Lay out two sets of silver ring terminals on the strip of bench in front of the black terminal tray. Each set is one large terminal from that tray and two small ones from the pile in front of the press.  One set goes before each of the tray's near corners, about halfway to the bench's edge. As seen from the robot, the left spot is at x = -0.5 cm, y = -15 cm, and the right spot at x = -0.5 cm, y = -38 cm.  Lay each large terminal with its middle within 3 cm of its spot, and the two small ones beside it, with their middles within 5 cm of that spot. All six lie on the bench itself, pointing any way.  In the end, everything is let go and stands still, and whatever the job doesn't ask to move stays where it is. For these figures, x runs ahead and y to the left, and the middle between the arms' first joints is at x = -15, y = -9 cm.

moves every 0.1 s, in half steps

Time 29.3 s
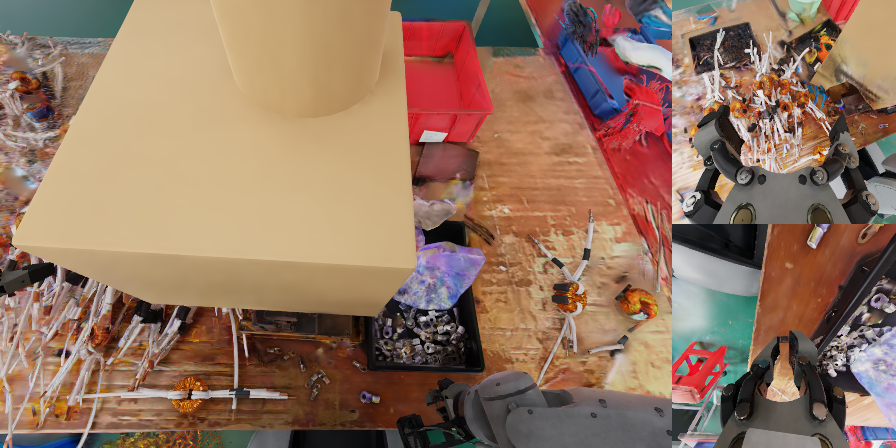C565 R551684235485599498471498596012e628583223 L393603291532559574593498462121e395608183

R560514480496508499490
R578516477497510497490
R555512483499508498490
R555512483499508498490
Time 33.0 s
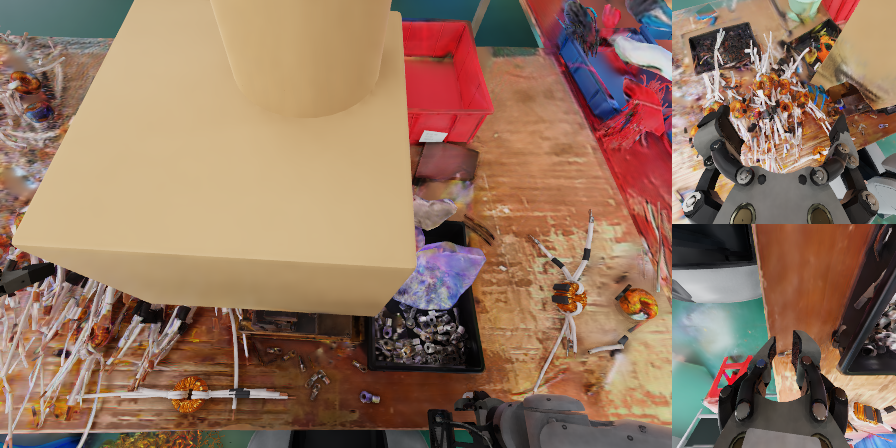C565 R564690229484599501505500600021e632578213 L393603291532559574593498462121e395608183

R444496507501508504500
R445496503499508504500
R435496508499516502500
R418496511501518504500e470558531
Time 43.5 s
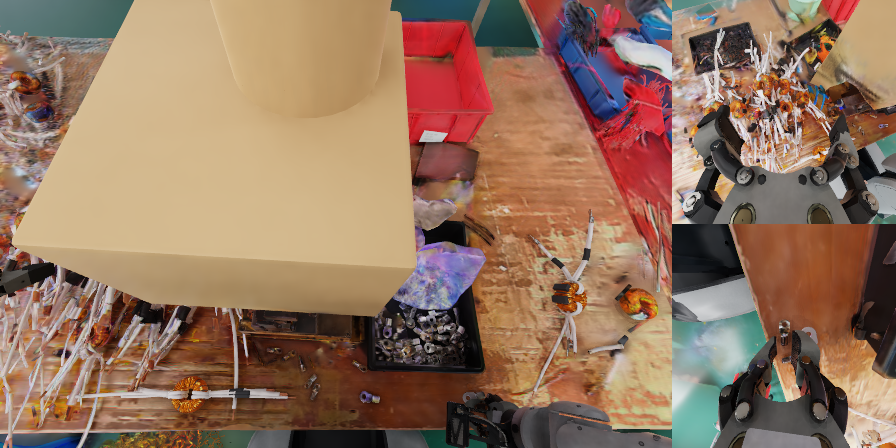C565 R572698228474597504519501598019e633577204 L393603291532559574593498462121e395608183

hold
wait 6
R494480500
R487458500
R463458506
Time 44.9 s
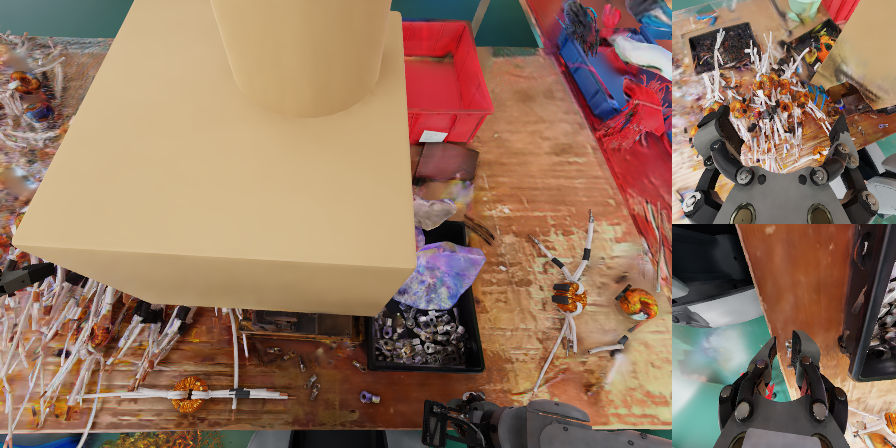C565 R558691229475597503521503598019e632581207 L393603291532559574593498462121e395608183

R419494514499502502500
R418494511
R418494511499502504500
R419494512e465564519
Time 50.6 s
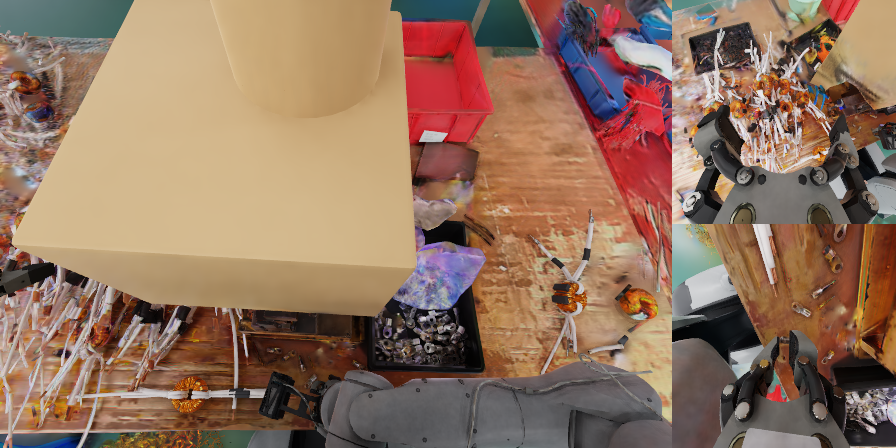C565 R493688237473596501529507596012e587619235 L393603291532559574593498462121e395608183

R572506475503492497490
R569506472502492499490
R572506475502494499490
R572508473502494499490
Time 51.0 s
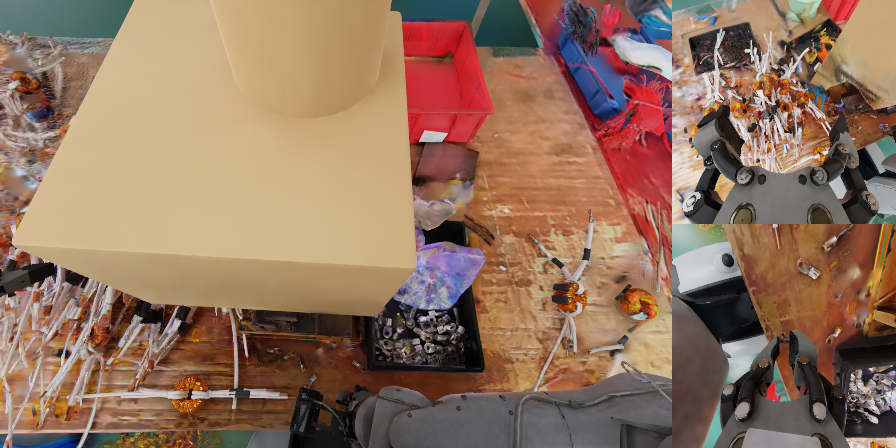C565 R506688233473596503524504597012e599615231 L393603291532559574593498462121e395608183

R570508474503494497490
R564512475503496497490
R554514478502496499490
R547516480
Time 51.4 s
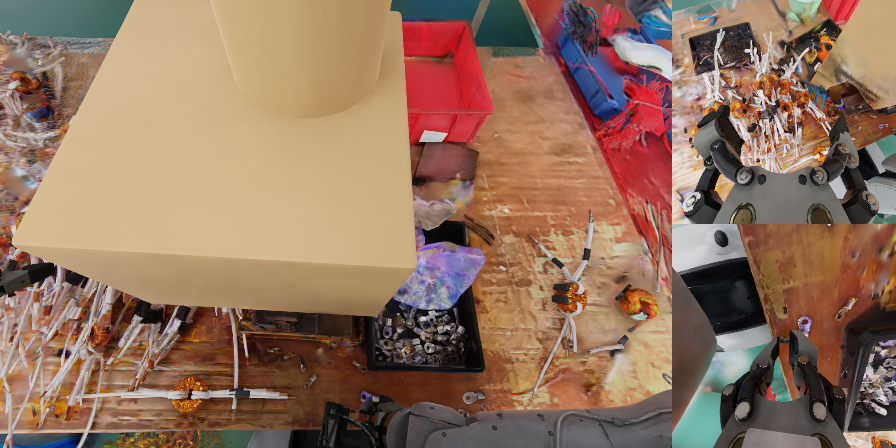C565 R517691229474596504521502598012e609610227 L393603291532559574593498462121e395608183

R529510487
R517514490501498498490
R512518493
R514522494
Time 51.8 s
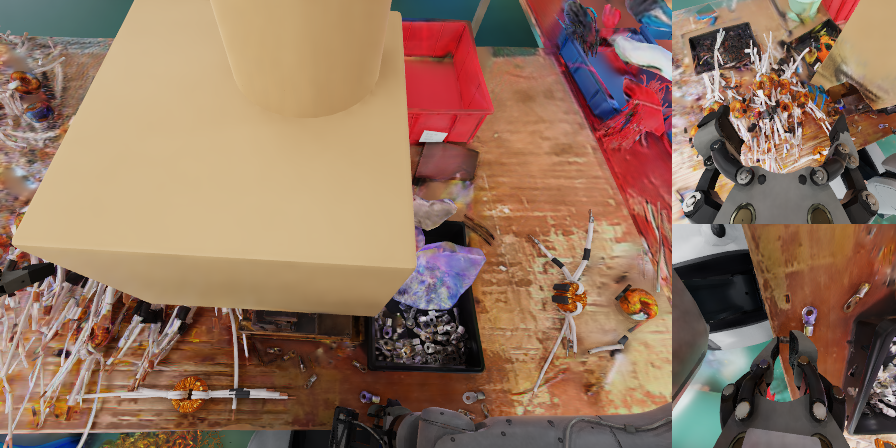C565 R521693227474596504520501598012e611609225 L393603291532559574593498462121e395608183

R512518495
R509514496
R505514497
R503514497
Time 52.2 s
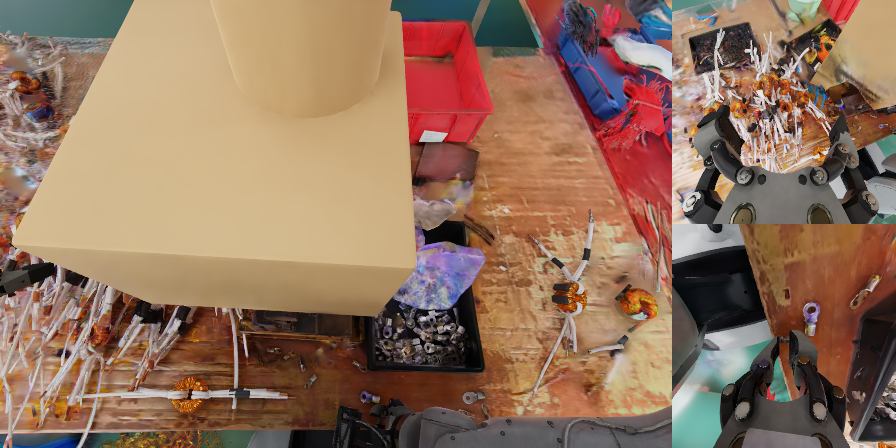C565 R522696227475597504520501598012e611609224 L393603291532559574593498462121e395608183

R501514496
R499512498
R499506498500498500514
R499502498500498500509
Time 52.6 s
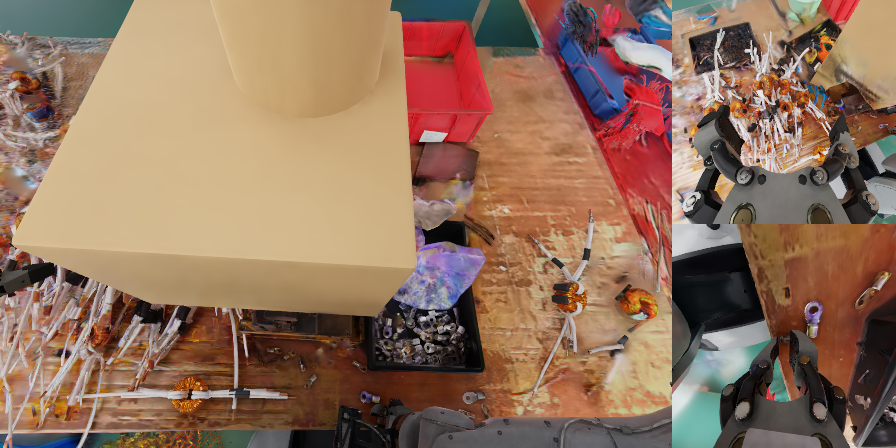C565 R523698227475597504520501598017e611609224 L393603291532559574593498462121e395608183

R499500498500498500506
hold
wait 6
R495480503500498500500
R490460505500494500500
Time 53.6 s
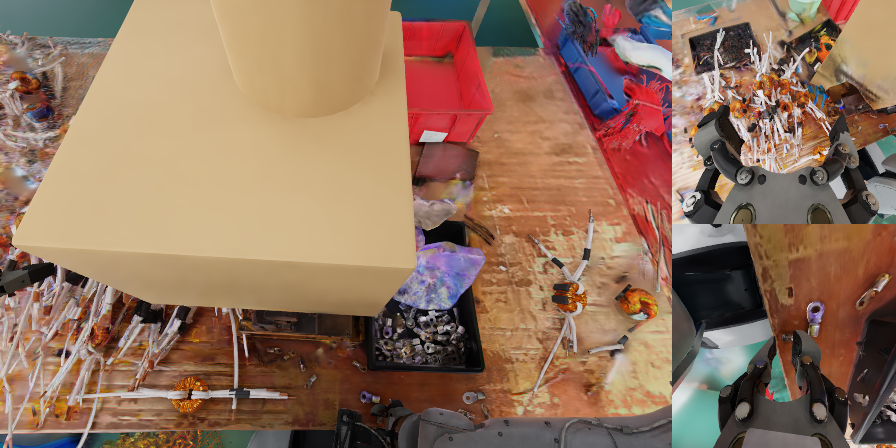C565 R522696226475597503517501598021e611609225 L393603291532559574593498462121e395608183

R467458520501484502500
R453466532503474503500
R440476543505468504500
R437486544506468502500
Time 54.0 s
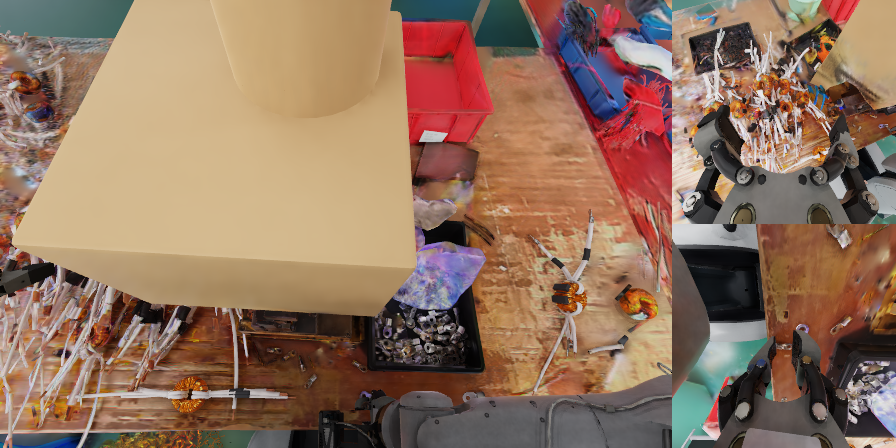C565 R513690231474597499498500600021e605610232 L393603291532559574593498462121e395608183

R435492546506468502500
R435492544506466502500e443514540
R437492544506466502500e441512537
R438492540504470501500
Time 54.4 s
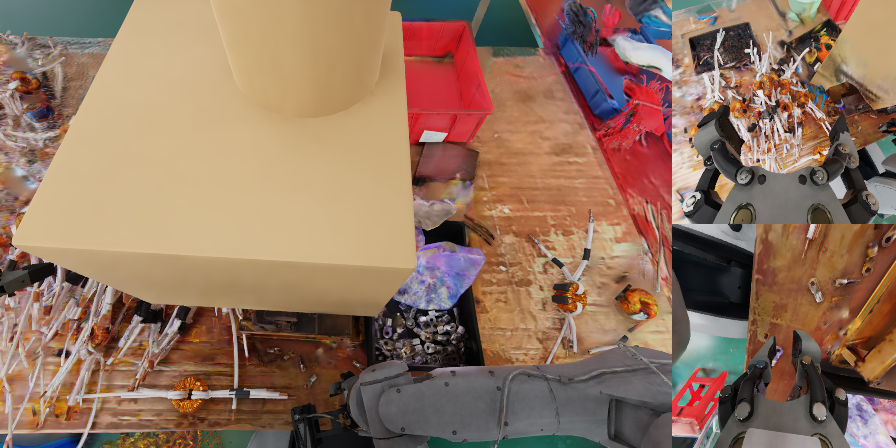C565 R502689239474597495473497596021e594612240 L393603291532559574593498462121e395608183

R459494528502482501500
R466494523501484502500
R467496522502482501500
R469496522504486501500
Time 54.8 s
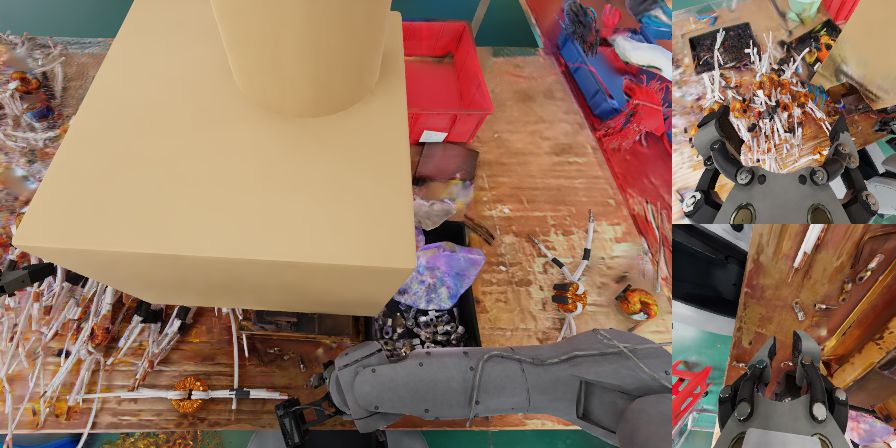C565 R495688244474596493460496592021e587611245 L393603291532559574593498462121e395608183

R472496517502488501500
R479498515500490500500
R482496513502490501500
R485496510502492501500
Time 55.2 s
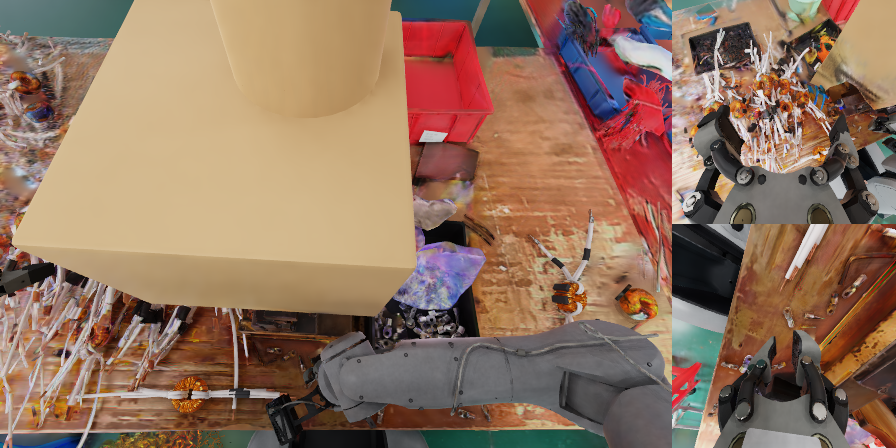C565 R491688246475597492453495588021e583611248 L393603291532559574593498462121e395608183

R490498507
R492500506499496502500
R490500505499494502500
R489498509500494500500
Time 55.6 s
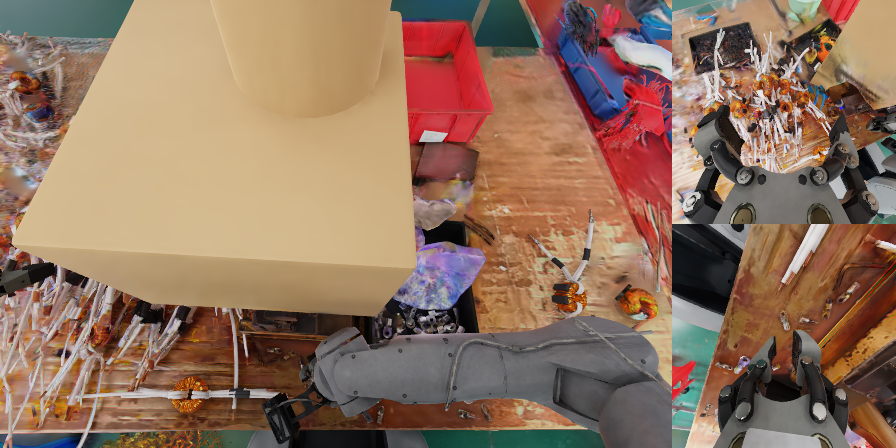C565 R489688247475596491450495586021e581610249 L393603291532559574593498462121e395608183

R487498509
R492498506
hold
hold
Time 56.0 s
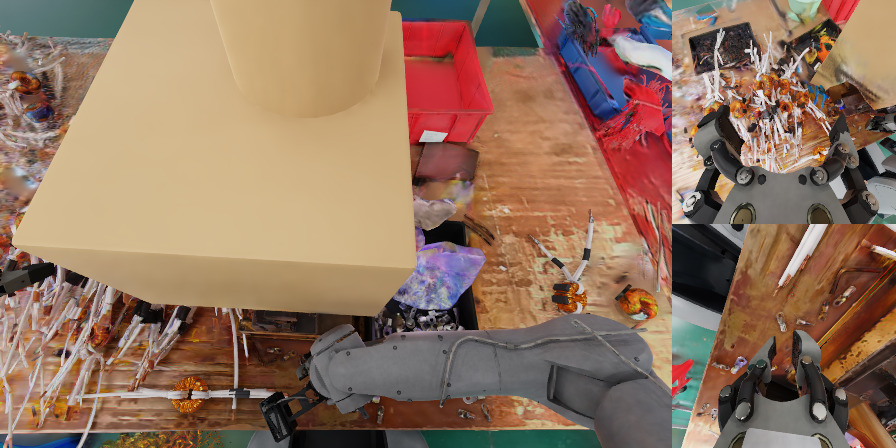C565 R488688248475596491449495586021e579610250 L393603291532559574593498462121e395608183

hold
R500508500500492500500
R500518500500486500500
R502532501500486500500
R500540500500488500500
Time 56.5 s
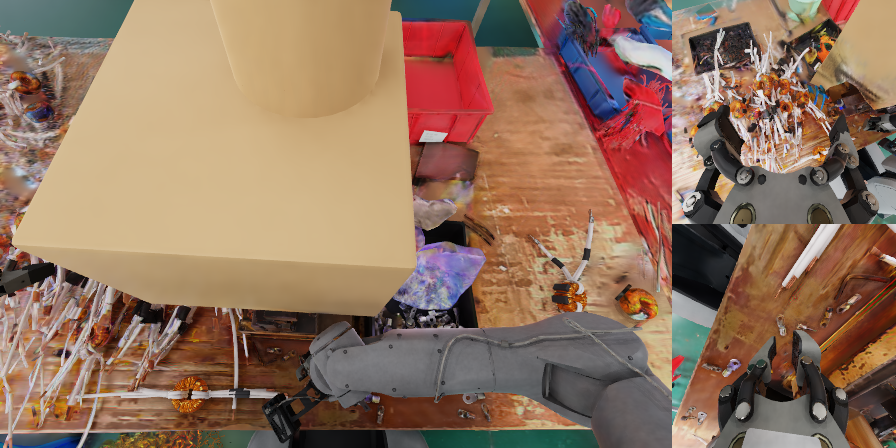C565 R487692248475596489442494581021e578610250 L393603291532559574593498462121e395608183

R502540501501492498500
R501536498
R501526498
R501520498
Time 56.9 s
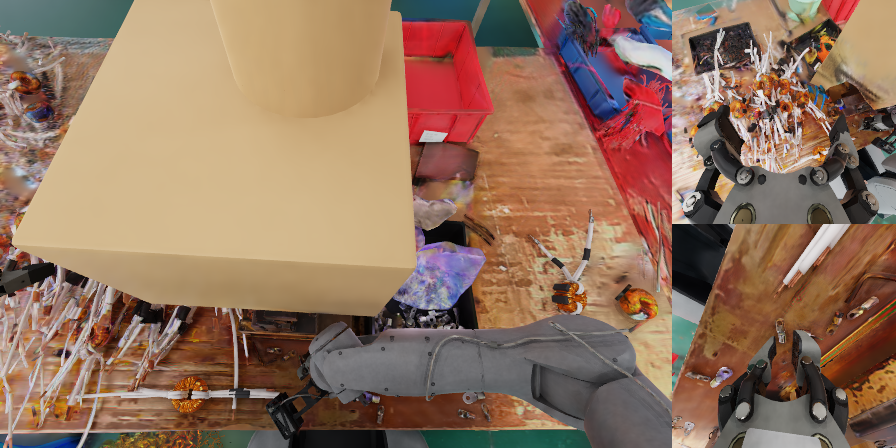C565 R487698249476596489440494579021e576611249 L393603291532559574593498462121e395608183

R501510498500498500479
R501504496500498500479
R501502498500500500491
R501502498500500500493
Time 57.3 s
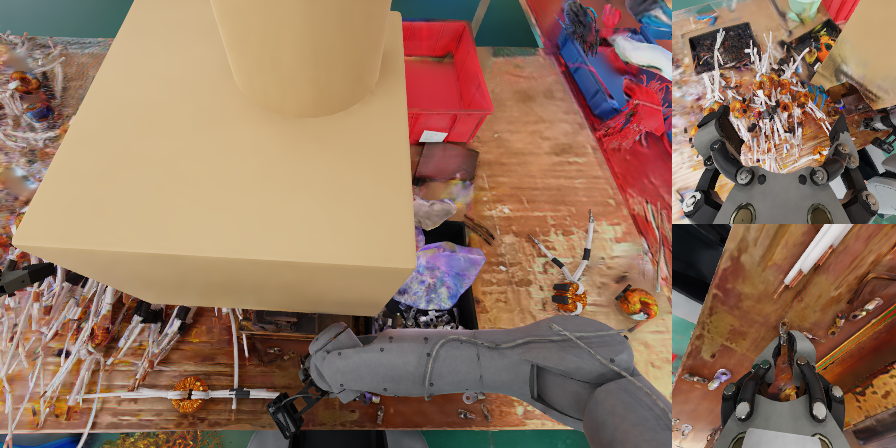C565 R487699249476596488439494579008e576611249 L393603291532559574593498462121e395608183

R501500498500500500493
R501500498500500500493
R501490498
R501478498
R501462498
R501454504
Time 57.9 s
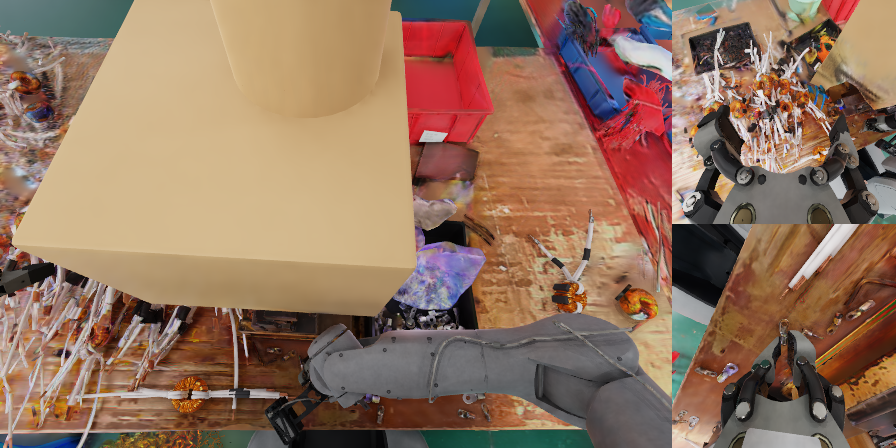C565 R488694247477596488438495579008e577611250 L393603291532559574593498462121e395608183

R500456506
R500460506
R501476504
R501490504
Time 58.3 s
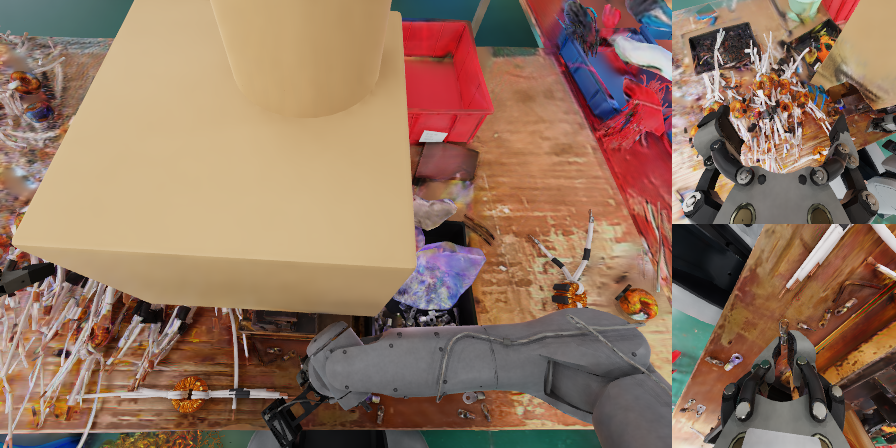C565 R487688247476596488438495579008e578609251 L393603291532559574593498462121e395608183

R503498505
R501498504
R501498504
hold
hold
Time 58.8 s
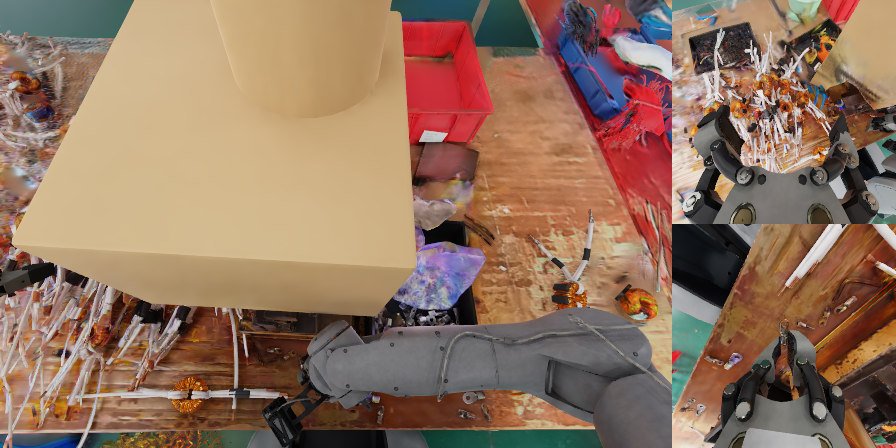C565 R488688248476596488439494579008e579609251 L393603291532559574593498462121e395608183

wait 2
R510500493500508500493
R521502485498516499493
R535504473496522499493
R545504467496528499493
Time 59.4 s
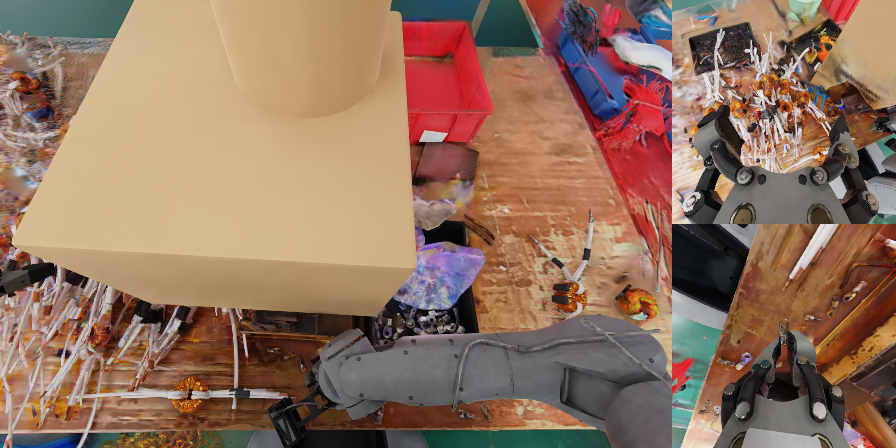C565 R492688245475596491450495586008e584610248 L393603291532559574593498462121e395608183

R550506463494532498493
R553506461494534498493
R553508461496536499493
R553508459496536499493
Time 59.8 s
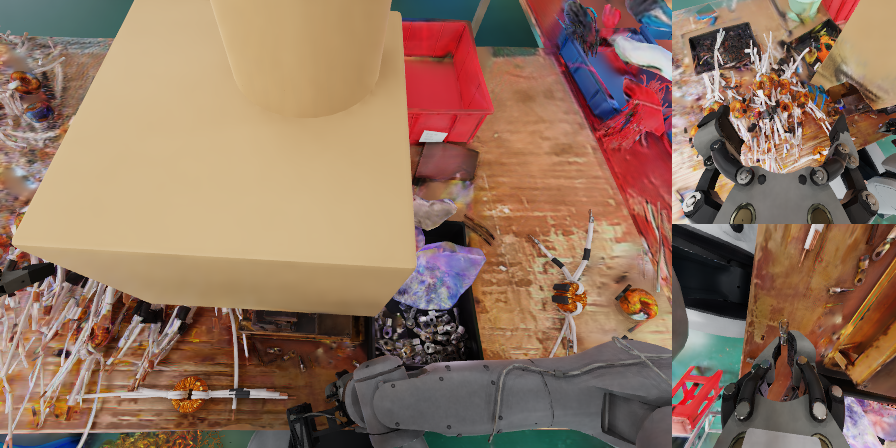C565 R502689238474596496474497597008e595611240 L393603291532559574593498462121e395608183

R551510461494532498493
R549510462494528498493
R542516469496526499493e537506450
R533520472496520499493e529506456
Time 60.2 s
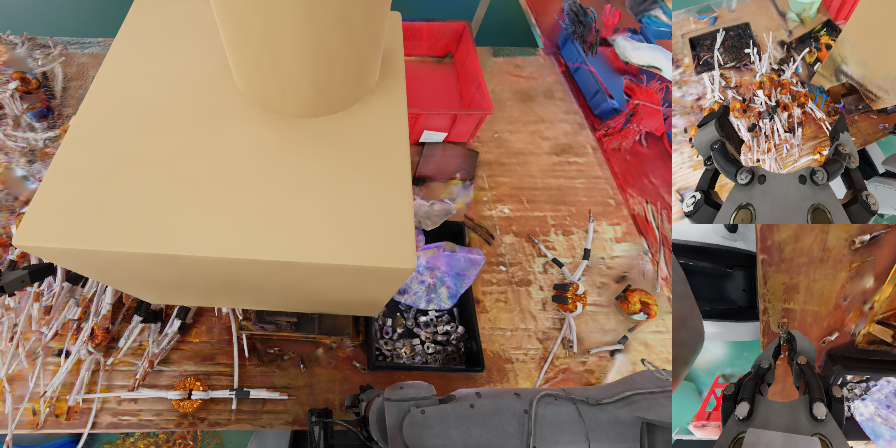C565 R511691232474597499494500600008e603612232 L393603291532559574593498462121e395608183

R521516479496512499493
R512518489498508499493
R506520493
R508520494500504500493
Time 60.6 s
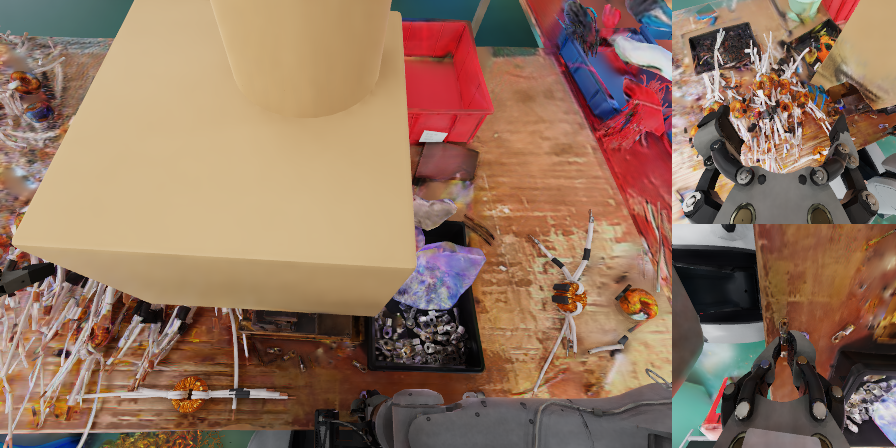C565 R513694231474596499500501600008e605613228 L393603291532559574593498462121e395608183

R508516494
R506514493
R504516495
R501516496
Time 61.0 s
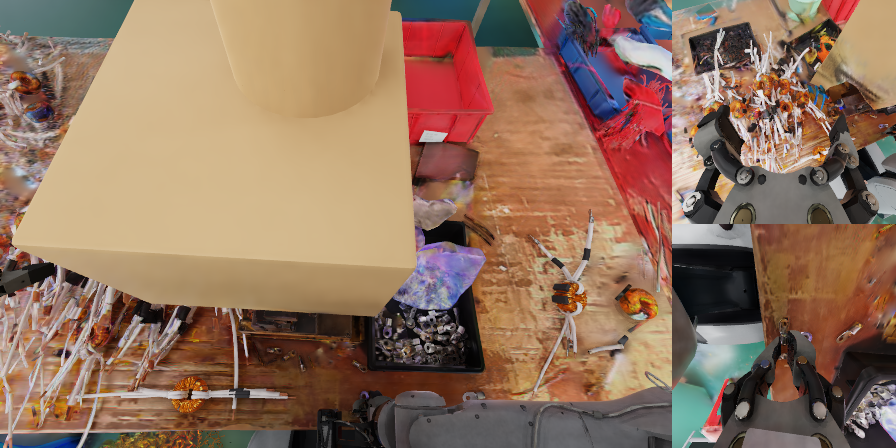C565 R514696230474596500501501600008e605613227 L393603291532559574593498462121e395608183

R501516496
R499510496
R497506495498500499514
R497502497498500499513
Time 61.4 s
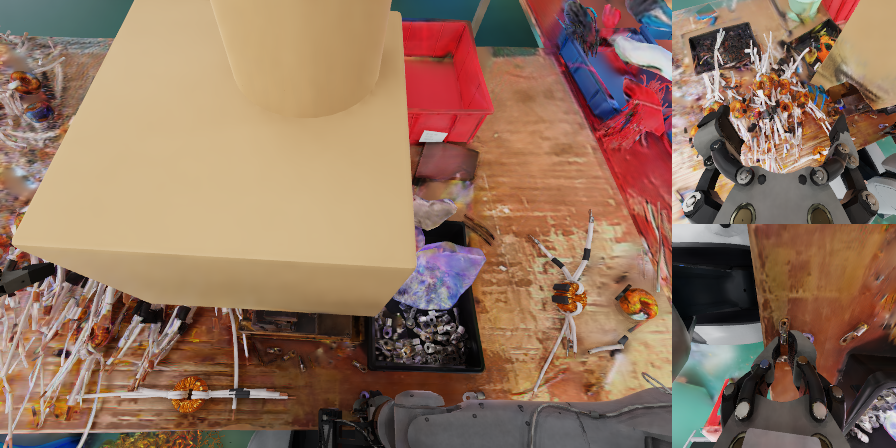C565 R515698230474597499501501600013e605613227 L393603291532559574593498462121e395608183

R497500497500500500510
hold
hold
hold
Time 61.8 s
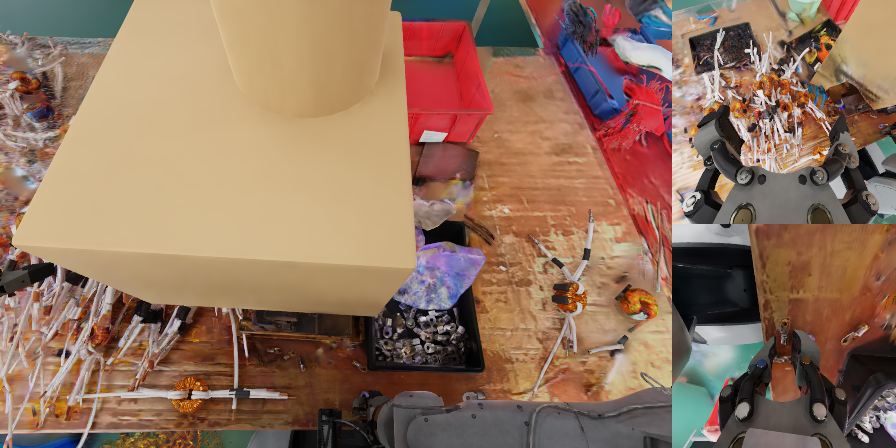C565 R514698230474597499501501600019e605613227 L393603291532559574593498462121e395608183

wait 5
R500482500
R502464501
R508442509
R516430517501502502500
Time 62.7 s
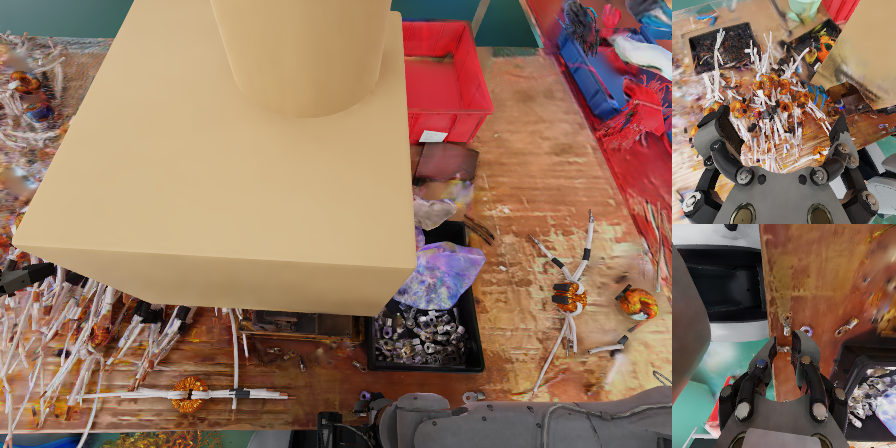C565 R515690229474597499501502600019e607611228 L393603291532559574593498462121e395608183

R520428525501500504500
R528434527501500504500
R528442531503502505540
R529450529501502504540
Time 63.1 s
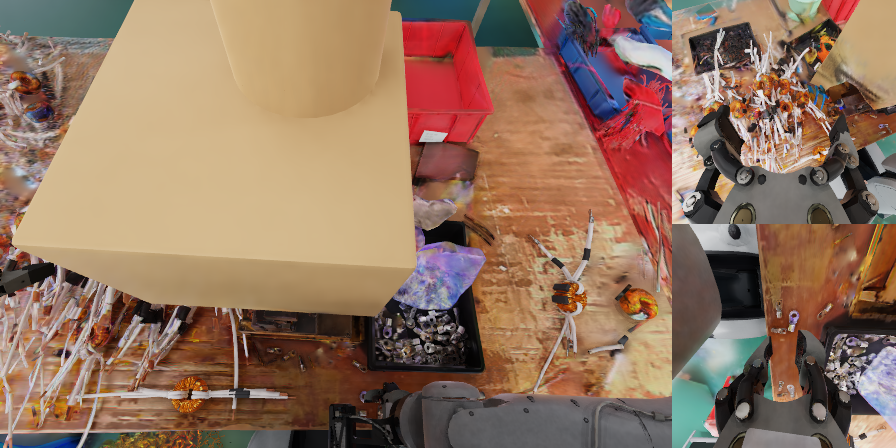C565 R519677233470595498501502600041e614604227 L393603291532559574593498462121e395608183

R526458524501500502538
R522464523501500502519e524476488
R513480514502500501508
R506494508
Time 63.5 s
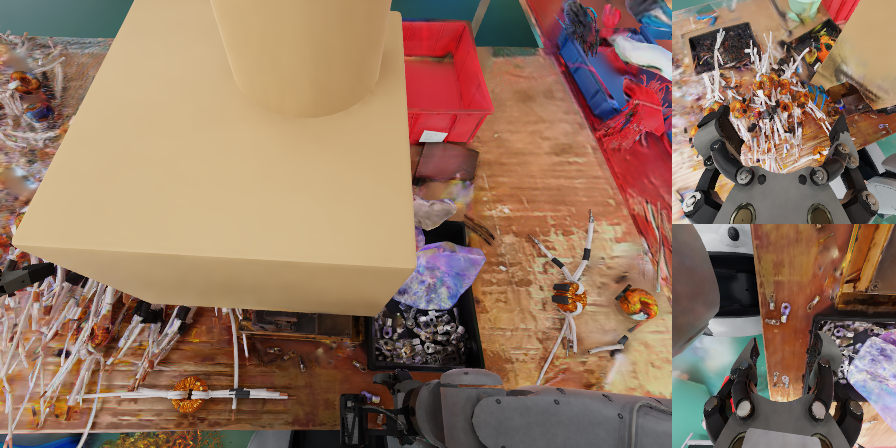C565 R522672237469595499501501600069e618600226 L393603291532559574593498462121e395608183

hold
hold
hold
hold
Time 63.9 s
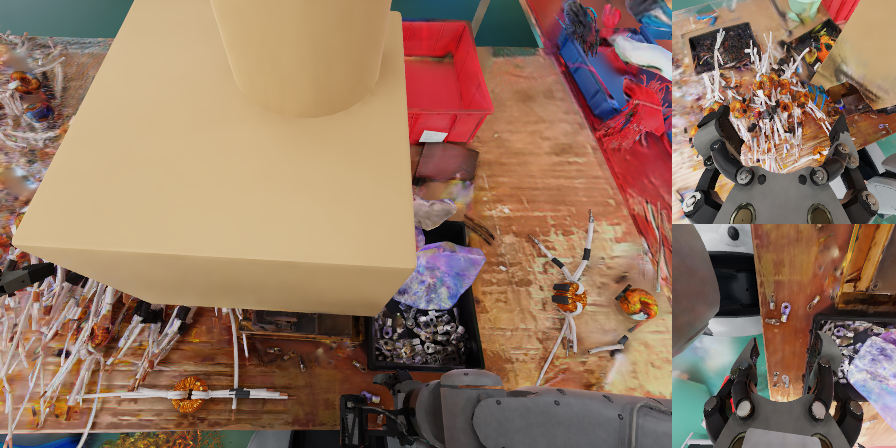C565 R522672237469595500501501600069e618600226 L393603291532559574593498462121e395608183

hold
hold
hold
hold
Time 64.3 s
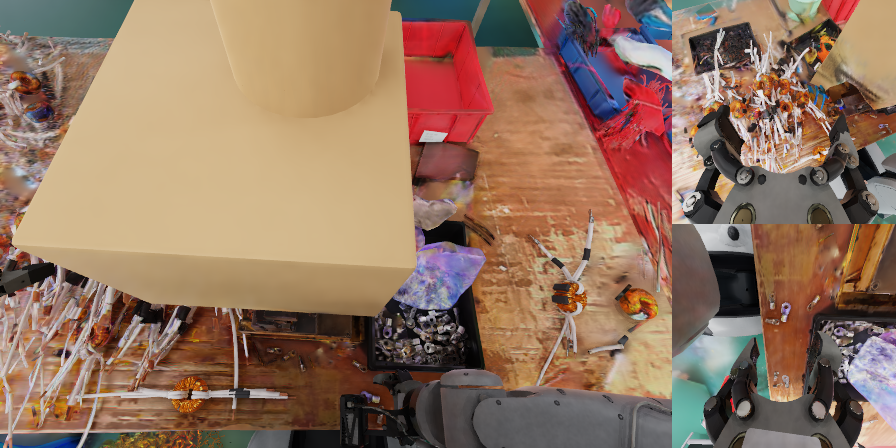C565 R522672237469595500501501600069e618600226 L393603291532559574593498462121e395608183

hold
hold
hold
hold
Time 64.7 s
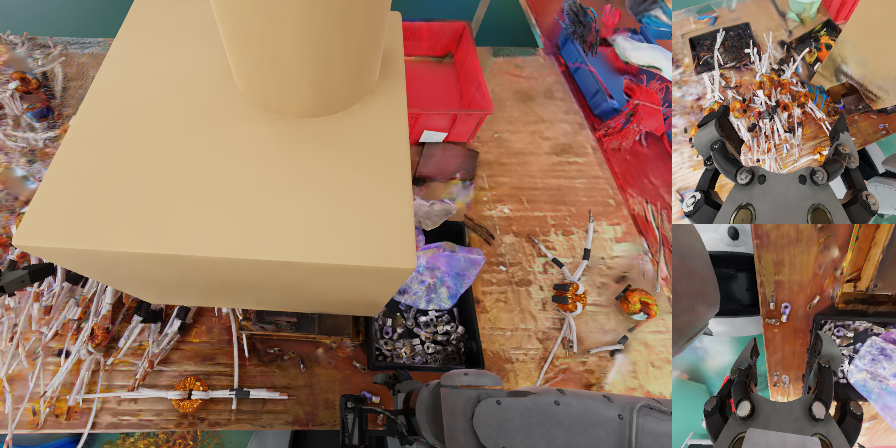C565 R522672237469595500501501600069e618600226 L393603291532559574593498462121e395608183

done
